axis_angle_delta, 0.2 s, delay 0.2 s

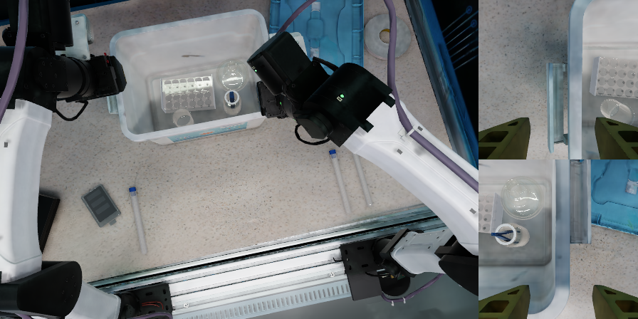R 368 -110 204, 46 0 -89, 0 -100 0, 41. L 451 216 218, 37 -2 -93, 0 -100 3, 44. Camera 172 13 761, 15 -3 -99, -20 -98 0

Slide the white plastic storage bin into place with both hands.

right position: 0.0 0.0 0.0; rotation: 0.57 0.54 0.63 0.1; gripper: 4.2
left position: 4.2 -1.2 -0.6; rotation: 0.10 -1.00 -0.02 4.8; gripper: 4.4
